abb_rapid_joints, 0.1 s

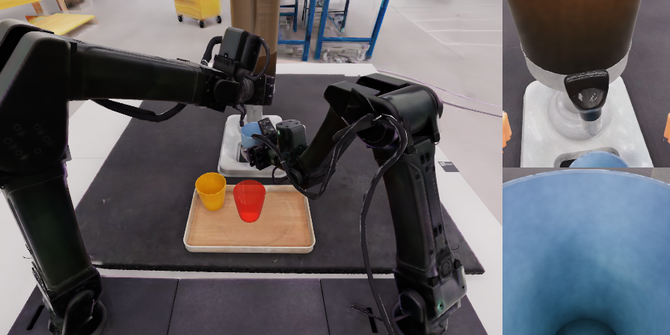R joints 33 127 53 55 -6 -3, 460 -13 65, 78 54 -32, 57 -82 1, 74. L joints -38 105 79 -1 -26 -13, 464 2 246, 89 -17 -42, -19 -98 1, 83. Camera -138 -6 545, 72 0 -69, 0 -100 0
T_ROB_R: MoveAbsJ [33.1,127.1,52.8,54.8,-5.7,-2.9], vmax, fine, tool0;
T_ROB_R: g_MoveTo 73.5;
T_ROB_L: MoveAbsJ [-38.2,104.7,78.9,-1.1,-25.9,-13.2], vmax, fine, tool0;
T_ROB_L: g_MoveTo 83.4;

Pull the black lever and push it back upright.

T_ROB_R: MoveAbsJ [33.0,127.1,53.1,54.9,-5.7,-2.5], vmax, fine, tool0;
T_ROB_R: g_MoveTo 66.3;
T_ROB_L: MoveAbsJ [-38.2,104.6,78.7,-0.7,-26.3,-13.2], vmax, fine, tool0;
T_ROB_L: g_MoveTo 83.7;
